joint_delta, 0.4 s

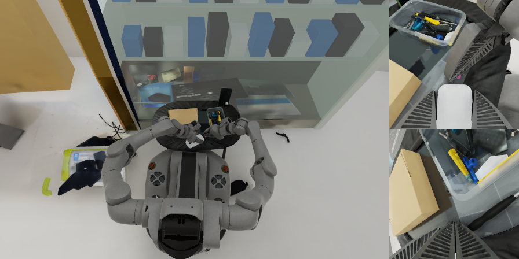R joints -38 -35 -45 -55 132 -57 -37, 624 -90 18, 26 59 -76, -31 -70 -65, 0. L joints 25 29 72 -87 -61 57 -3, 592 -56 20, 31 -45 -84, -82 -57 0, 67. Camera -157 -29 1326, 53 0 -85, 5 -100 2

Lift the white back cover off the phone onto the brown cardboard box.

R500500500499497500501500 L501498499502500500500480
